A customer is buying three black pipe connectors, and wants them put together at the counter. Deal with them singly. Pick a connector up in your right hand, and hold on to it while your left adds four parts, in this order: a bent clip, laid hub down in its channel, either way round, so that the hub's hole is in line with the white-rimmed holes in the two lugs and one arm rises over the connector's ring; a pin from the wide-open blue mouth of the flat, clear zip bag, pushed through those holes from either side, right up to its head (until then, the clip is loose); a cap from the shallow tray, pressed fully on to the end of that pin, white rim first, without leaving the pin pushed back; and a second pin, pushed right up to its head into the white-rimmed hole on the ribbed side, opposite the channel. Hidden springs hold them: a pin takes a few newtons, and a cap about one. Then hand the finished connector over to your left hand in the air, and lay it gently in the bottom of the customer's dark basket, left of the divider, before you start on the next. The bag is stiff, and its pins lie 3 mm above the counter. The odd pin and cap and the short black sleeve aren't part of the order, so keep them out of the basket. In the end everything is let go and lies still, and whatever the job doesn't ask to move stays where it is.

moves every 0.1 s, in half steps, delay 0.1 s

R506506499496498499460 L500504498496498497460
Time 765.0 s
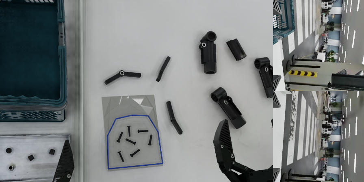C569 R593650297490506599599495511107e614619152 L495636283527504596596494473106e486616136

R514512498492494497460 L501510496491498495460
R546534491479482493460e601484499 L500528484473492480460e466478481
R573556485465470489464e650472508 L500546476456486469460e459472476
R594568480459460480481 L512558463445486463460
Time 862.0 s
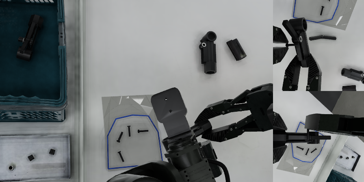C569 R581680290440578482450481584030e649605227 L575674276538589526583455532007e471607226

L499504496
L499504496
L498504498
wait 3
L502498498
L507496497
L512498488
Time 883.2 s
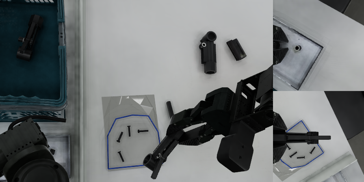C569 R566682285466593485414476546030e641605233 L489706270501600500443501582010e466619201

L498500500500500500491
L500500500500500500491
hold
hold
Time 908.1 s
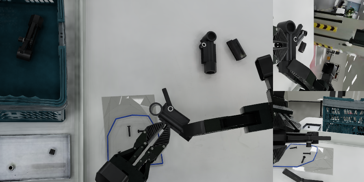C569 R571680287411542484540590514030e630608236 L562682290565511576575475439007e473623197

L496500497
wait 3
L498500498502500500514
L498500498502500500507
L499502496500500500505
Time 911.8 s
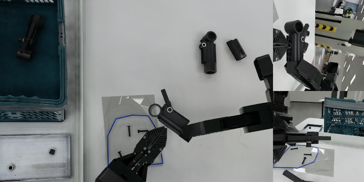C569 R571680287411542482539591516030e630607237 L561687288564510576576476439000e477625196

R547492513533454495490 L506496475490510515540
R558490517542442492490 L520474485487514516540
R562490515544436490490 L522470487485516520521
R564490518548432493490 L524466487485516522510
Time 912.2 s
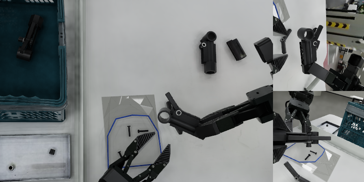C569 R580678288422551464530581550030e630601243 L561688283567525570574479437040e465620197

R564490520550432493490 L526466486485516522500
R554496516550428491490 L526466486485516520500
R540498514552424492490e536474505 L524466485487516520500
R521504511550426493490e536478501 L522468487487516522500
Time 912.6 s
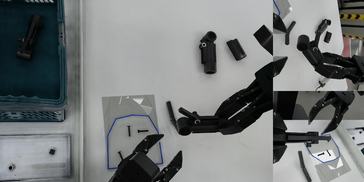C569 R591678291448570452499556583030e633596245 L566683280568545558571482432046e456612205

R521510509548430493490 L522468487485516522500
R509510507545432495490 L522468491485516522500
R507508509545434495490 L521468493487516522500e515482547
R505506507537448495490 L524478502492512515500e527494538
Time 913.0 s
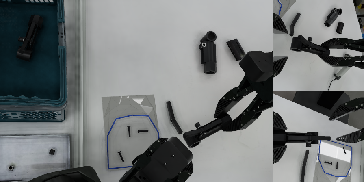C569 R594680293475588460457527586030e639593244 L569679276564563544566484426046e455606214

R506504503527460498490 L527492510495508509500
R504502503514478498490 L526520514497504508500
R502500502506492499490 L533530523
R499498504e505488505 L522530513
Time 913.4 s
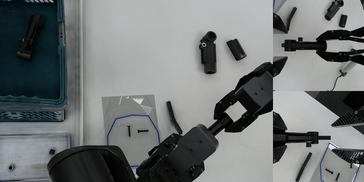C569 R595681294485594469438515577030e644592243 L575679278562568538563486423046e461606220

R502498502e505486507 L513520506
R503496505 L504512503
R501496504 L502506498
R499496504 L501504496
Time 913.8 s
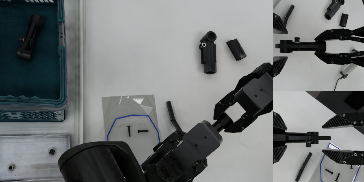C569 R595681294485594470437515576030e644591243 L577682280562569538563486424046e465607221

R500498502 L501502496
R500498502 L501502496
R501498504 L501504496
R501498504 L501504496
R501498504 L501502496
R501498504 L501502496
R501498504 L500502498
L501502496
L501502496
L500502498
L500504498
L501502496
L501502496
L501502496
L500502498
L500502498
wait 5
L504506501
L506510501
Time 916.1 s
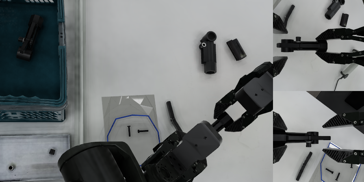C569 R595681294485594470437514576030e644591244 L578682280562569538563486423046e466608222

L517522509500500498500
L526532514501500496500
L525536512
L521534511500500498500
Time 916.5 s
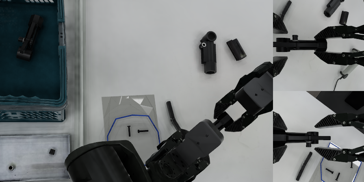C569 R595681294485594470437514576030e644591244 L582687282563567538562485423046e470609222

L511520508
L504510503
L500502502502500500460
L500500500502500500460
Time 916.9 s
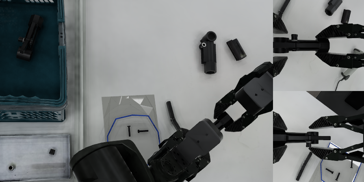C569 R595681294485594470437514576030e644591244 L584690283564567538562485423042e473611222

L500500500500500500463
L500502500500500500471
R500498500500500500523 L500500500500500500471
R500498500500500500523 L498500500500500500471
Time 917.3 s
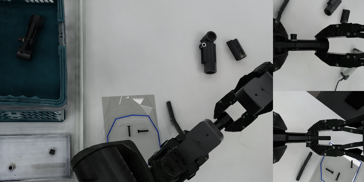C569 R595681294485594470437514576030e645591244 L584690283564567539562485423030e473611222

R500498500500500500521
R498500498500500500510e501492506
Re499492506
hold
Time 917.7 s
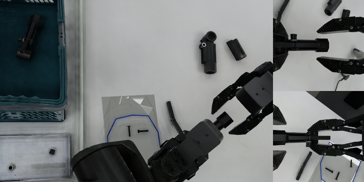C569 R595681294485594470437514577052e645590244 L584690283564567539562485423030e473611222

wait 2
R500494502 L500500498
R501486504 L498500498
R506458513 L485498490
R509434522 L474496482
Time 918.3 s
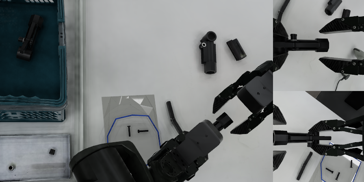C569 R596679295485594470437515576052e646588244 L583690282564567538562485423030e472611222

R509422532502504502500 L456478495495490503490
R509424532502510502500 L448458510493484505490
R508454529507530505500 L426426537493476505490
R502482529511548510500 L406408549493470509490
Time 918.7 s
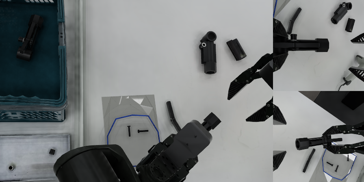C569 R598665300482594472443513581052e649584244 L573686281559571540568483429030e465608220

R504506517510558512486 L394396557492468511490
R498516514510562514486 L399394556493468509490
R498520512510564514489 L394394559493468509490e465470501
R498520512510566512500 L392396557490468511490e473470504
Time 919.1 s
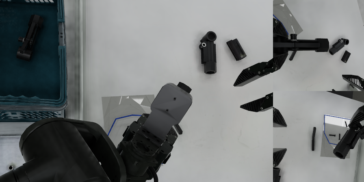C569 R598665306466594492482501598041e658585237 L552668289543578545584484448030e455601220

R498520512510566512500 L388400560490464511490
R496520512510564514500 L379404563490462511490
R499520510508564513500 L360430568488458514490
R498520512510566514500 L348454572487454516490
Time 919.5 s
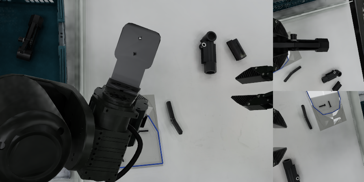C569 R599669311461590519531493595039e661591228 L529650299524586545595487473030e450594222

R494518513510564516500 L348482568485454516490
R497520510510564516500 L355498565486456514490
R498520514510568516500 L357506562484456514490
R496522512509568518500 L360506558484456514490
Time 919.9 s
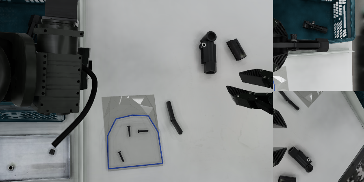C569 R599672316469584545572490569039e655605218 L499648311501592539600496505030e448587226

R498522512509568518500 L377520552486462514490
R500522510510568516500 L392536545488466512490
R498524512510564516500 L435576527493480507490
R496524512508560515500 L468606513495490503490
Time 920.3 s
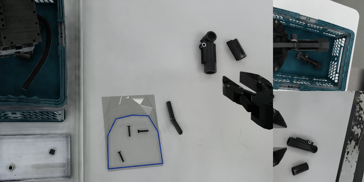C569 R599675320488576564596494526039e634622206 L476654321485595529595506530030e452584231

R500538514504540511500e442516483 L492632497
R497548518501522508500e488502502 L497640493
R509556520498510500500 L499640492
R499550522 L497636491
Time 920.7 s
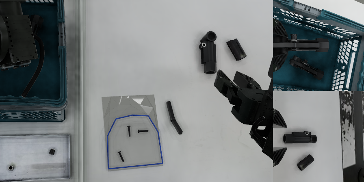C569 R600682324500573568600500500039e622626203 L474679322484595528595507532030e459589234

R496534514 L497610491
R497520506e523494511 L495582491
R498508502e529492508 L494550497
R506506499 L496532497
